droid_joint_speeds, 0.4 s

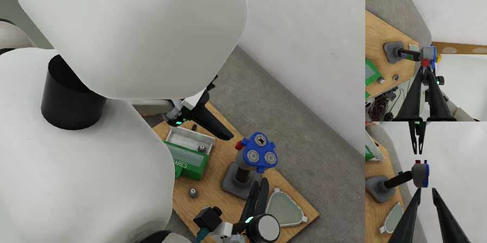R joints -15 -32 44 9 -38 -31 -17, 260 -82 133, 77 62 11, 19 -39 90, 21. L joints -28 23 -36 -3 -104 23 29, 273 24 155, 39 -81 -44, 19 -39 90, 0. Camera -46 -261 819, 34 44 -83, 79 -61 0

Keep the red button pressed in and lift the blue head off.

[-0.08, 0.03, 0.02, 0.05, 0.00, 0.05, -0.05, 0.57, -0.04, -0.06, -0.04, 0.05, 0.04, 0.03, -0.03, 1.00]
